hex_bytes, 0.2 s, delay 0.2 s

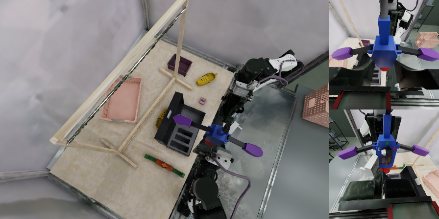R 233 611 154, -43 6 -90, -90 5 43, 0. L 177 600 72, 40 11 91, 91 -4 -40, 62. Camera 1007, 0 95 31, 100 0 0

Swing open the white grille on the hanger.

7F88617D47FC7FD809AEB8008008008067FC808C17
